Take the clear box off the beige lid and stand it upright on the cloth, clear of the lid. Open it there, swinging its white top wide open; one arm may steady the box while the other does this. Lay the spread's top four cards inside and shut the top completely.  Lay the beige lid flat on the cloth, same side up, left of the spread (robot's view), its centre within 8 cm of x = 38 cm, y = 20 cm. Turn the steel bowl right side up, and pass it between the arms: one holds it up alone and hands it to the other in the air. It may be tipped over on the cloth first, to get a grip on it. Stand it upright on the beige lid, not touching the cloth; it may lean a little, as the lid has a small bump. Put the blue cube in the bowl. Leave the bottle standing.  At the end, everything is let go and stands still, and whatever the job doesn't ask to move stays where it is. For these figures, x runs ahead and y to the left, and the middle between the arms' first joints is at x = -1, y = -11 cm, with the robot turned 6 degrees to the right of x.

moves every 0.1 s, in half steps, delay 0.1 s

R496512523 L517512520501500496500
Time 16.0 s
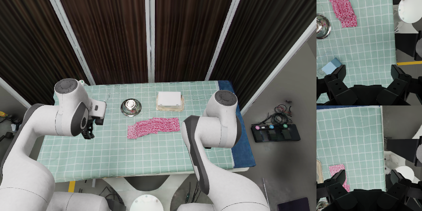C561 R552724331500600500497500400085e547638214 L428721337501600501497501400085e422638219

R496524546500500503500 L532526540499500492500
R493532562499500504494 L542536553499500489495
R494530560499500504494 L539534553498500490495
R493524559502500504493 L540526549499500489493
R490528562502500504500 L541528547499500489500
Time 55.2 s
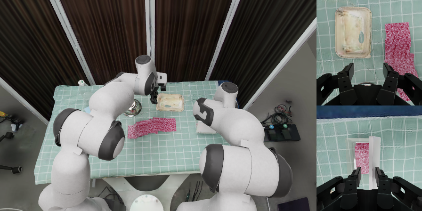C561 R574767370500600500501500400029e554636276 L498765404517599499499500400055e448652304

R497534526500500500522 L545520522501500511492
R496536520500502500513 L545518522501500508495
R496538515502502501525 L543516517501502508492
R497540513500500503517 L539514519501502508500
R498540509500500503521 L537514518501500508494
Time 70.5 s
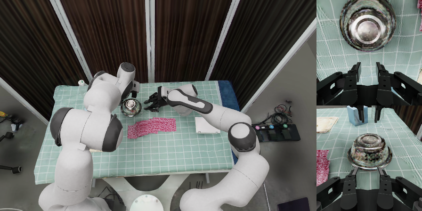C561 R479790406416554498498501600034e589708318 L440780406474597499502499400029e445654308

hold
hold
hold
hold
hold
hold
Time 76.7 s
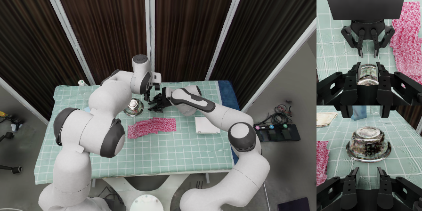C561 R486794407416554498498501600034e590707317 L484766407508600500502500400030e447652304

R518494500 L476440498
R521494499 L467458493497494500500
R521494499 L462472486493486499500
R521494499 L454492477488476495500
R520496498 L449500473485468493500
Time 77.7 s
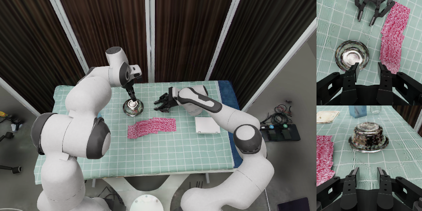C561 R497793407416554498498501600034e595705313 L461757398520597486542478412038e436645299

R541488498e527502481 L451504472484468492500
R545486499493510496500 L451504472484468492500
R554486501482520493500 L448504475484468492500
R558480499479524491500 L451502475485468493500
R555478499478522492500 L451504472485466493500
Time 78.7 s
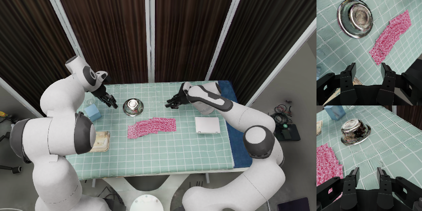C561 R514785408423564506531529590034e599689307 L435759385544587479577451459049e427643297

R504484498485516493500 L494498492496494499500
R501478498478524492500 L506498499
R498472499476526491500
R498474496476524491500
R500488497476524491500
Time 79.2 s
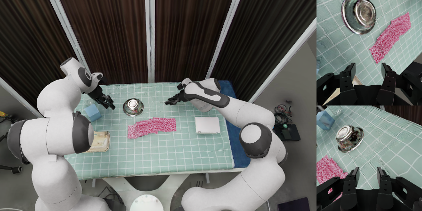C561 R514779408429570508550542576034e593678306 L433759384546586478578449464050e425643297

R501492498476526491500
R496492499476526491500
R497494497476526491500
R497496497475526489506
R497498497475526489506
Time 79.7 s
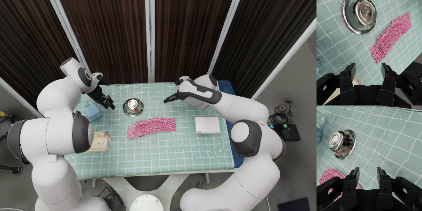C561 R513777408437577508569552550035e584670307 L433759384546586478578449465050e425643297

R496498499476524491507
R494500501476524491500
R496500499475526489506
R496498499475526489500
R494498498476526491506
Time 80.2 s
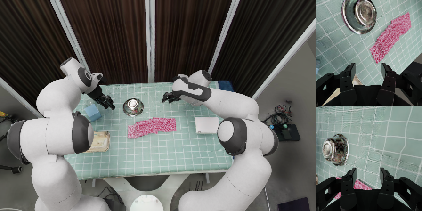C561 R511777408445584503583553520045e574665309 L433759384546586478578449465050e425642297

R497500497475526492500
R500500500485514496500
hold
R506498499
R505500497
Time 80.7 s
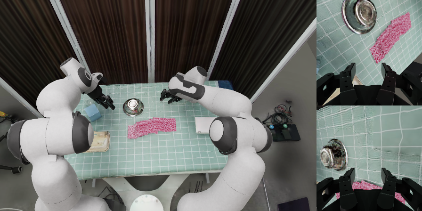C561 R510777408450586499586550501050e568664310 L433759384546586478578449465050e425643297

hold
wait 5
R490502499510488503500 L504506508503514505500
R482504500522476508500 L506512518508526512500
R477510502525474511500 L511514525508530515500
R483512502525476511500 L509516523507528514500
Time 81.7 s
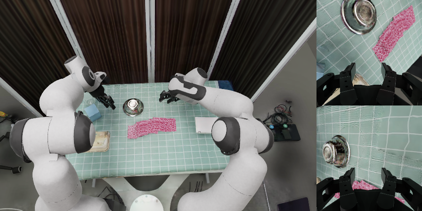C561 R508778407446584502583553517050e571664309 L434760386539589477576455453050e427643298

R482508503526476509494 L503516521507528514495
R479506501526474509494 L502516523507528514495
R479508501525474511493 L508516522508530515494
R481510505525474511500 L506516524508532515500
R482508503526474509500 L505514522508530515500
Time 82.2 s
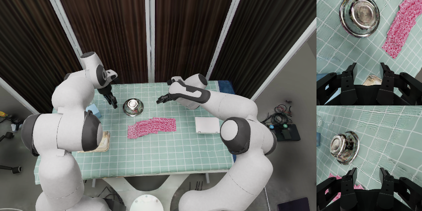C561 R503779407438578507570552549042e578670310 L435764391520595475564468430043e431646302

R477508502525474508500 L505514522507528514500
R477506502524476509500 L505516522507528514500
R480508502525476511500 L506516521507528514500
R482508503525474511495 L505516522508530515494
R482508503524476509495 L505514522510530513494
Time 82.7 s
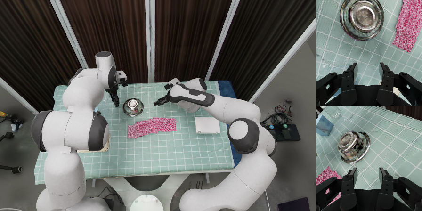C561 R497781407430571508551542575041e585679312 L437768397501598480546481413042e435648304

R481508505524476509494 L505514522507528514494
R479508503524474509500 L506516521507528514500
R483508502524474509500 L506516521507528514500
R483508504524476509500 L505514519508526512500
R482510503524476509500 L503514515507526514500
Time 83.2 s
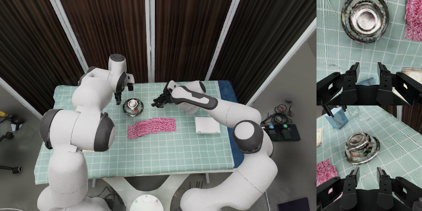C561 R492783407422562505526524594034e591691313 L439772403484598490520493402035e440651305

R479514501522476508500 L502514517508528515500
R475520502520480507500 L506518515507522511495
R473520504516484506500 L505520512505514507495
R475522502512486505500 L501518511502508504500
R486512504506492502500 L502508507
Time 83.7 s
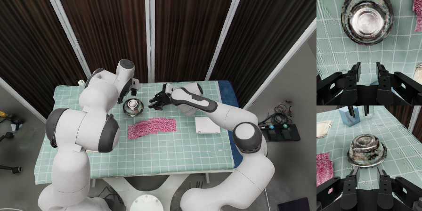C561 R486786407418557502508509599034e592700315 L441775406475597498503499400030e443652306

R492510504504496501500 L503508503
R490510502506494502500 L502510501
R487516500506492502500 L503516503
R489516504506494502500 L505516504
R489512504504494501500 L506512502
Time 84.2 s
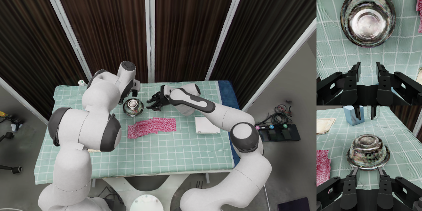C561 R483789407417555500502504600034e591705317 L441778406475597499502499400030e444653307

R487512503504494501500 L506512502
R490512502504496501500 L504510501
R497508503 L503506503
R502504501
hold
